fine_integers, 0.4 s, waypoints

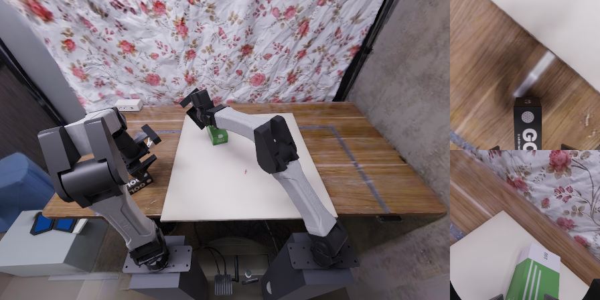R 549 123 115, 84 27 -48, 49 -76 43, 49. L 274 381 83, 14 -12 -98, -76 -65 -3, 74. Camera -149 37 634, 69 0 -72, -2 -100 -2
54940,12287,11456,23958,10396,15494,4864,27426,38079,8256,27945,-12833,2843,7400

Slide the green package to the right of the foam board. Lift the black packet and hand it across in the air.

56854,12214,5316,24151,10523,15072,4994,27129,37987,2036,27927,-12524,2487,7400
